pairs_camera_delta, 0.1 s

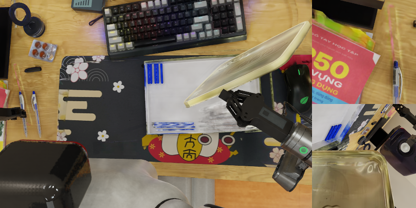R 135 -20 605, -80 -55 24, -55 52 -65, 2. L -400 34 893, 16 9 98, 97 -21 -14, 24. Camera 854, -16 -8 -98

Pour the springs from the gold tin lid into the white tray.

R: position x=+3 y=+6 z=-2 rotation rx=+1.9 ry=-1.1 rz=-0.2 grip=-2 | L: position x=+0 y=+0 z=+0 grip=+1
